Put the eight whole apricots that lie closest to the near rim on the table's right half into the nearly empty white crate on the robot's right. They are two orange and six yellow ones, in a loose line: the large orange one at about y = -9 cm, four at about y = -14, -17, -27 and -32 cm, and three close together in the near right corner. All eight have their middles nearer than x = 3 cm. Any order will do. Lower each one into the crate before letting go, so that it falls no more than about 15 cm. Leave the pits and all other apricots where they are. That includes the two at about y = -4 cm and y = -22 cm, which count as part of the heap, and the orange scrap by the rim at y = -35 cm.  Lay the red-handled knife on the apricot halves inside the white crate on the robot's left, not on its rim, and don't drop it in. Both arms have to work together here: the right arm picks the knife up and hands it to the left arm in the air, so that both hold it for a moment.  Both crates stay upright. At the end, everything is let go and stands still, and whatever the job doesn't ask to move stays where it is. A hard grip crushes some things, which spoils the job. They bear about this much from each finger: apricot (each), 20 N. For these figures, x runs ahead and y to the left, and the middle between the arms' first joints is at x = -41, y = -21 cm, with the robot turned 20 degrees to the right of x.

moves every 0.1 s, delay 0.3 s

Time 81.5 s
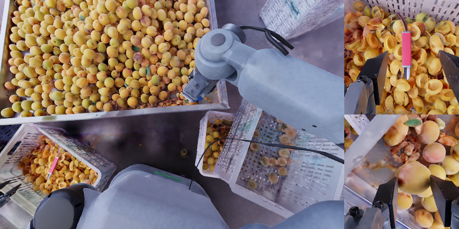C579 R528652305503599512422495563033e592555238 L329689209516584552596499472050e397596139

R536491495501502499500
R536492495501504500500
R535493494500503500500
R535492495500503499500e509492476
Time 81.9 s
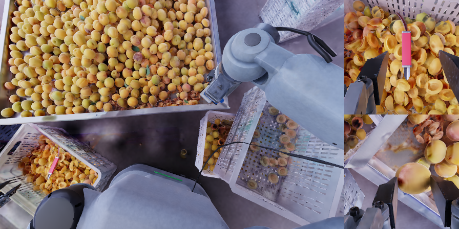C579 R543649303504599514425494566033e599552228 L329689209516584552596499472050e397596139

R534492495e506490476
R535491496501503500500
R536492496501504500500
R535492496500503500500
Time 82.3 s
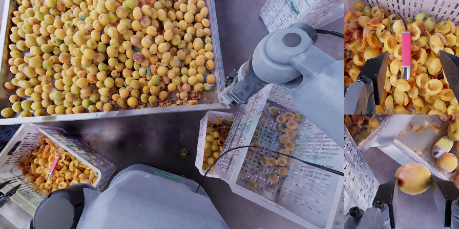C579 R557645301505599514427494569033e605552219 L329689209516584552596499472050e397596139

R535491496501503500500e505494478
R536491497501503500500e503492477
R536491496501503499500
R536493496501504500500
